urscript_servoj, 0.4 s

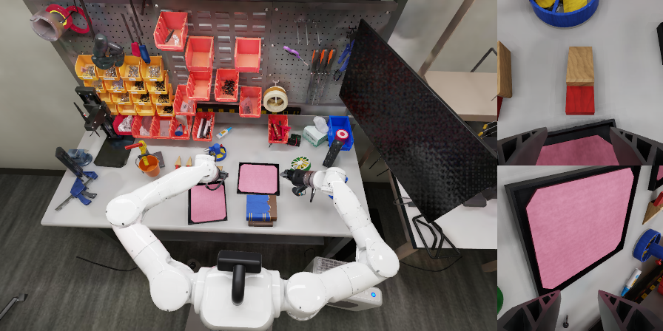R joints -8 -22 13 -95 -28 -45 31, 544 -165 120, 44 60 -67, -2 75 66, 27. L joints -23 -43 20 -99 -157 34 62, 535 169 80, 43 -1 -90, -3 -100 0, 45. Camera -113 -34 1198, 54 3 -84, 7 -100 1
servoj([-0.1429, -0.3901, 0.2323, -1.6515, -0.4927, -0.7931, 0.5457]) # right
rq_move(168) # right
servoj([-0.3969, -0.7579, 0.3561, -1.7225, -2.7438, 0.5970, 1.0825]) # left
rq_move(111) # left

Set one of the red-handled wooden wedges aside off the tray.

servoj([-0.1409, -0.3896, 0.2298, -1.6515, -0.4926, -0.7924, 0.5443]) # right
rq_move(163) # right
servoj([-0.3537, -0.7819, 0.3644, -1.6806, -2.6948, 0.5893, 1.0375]) # left
rq_move(107) # left
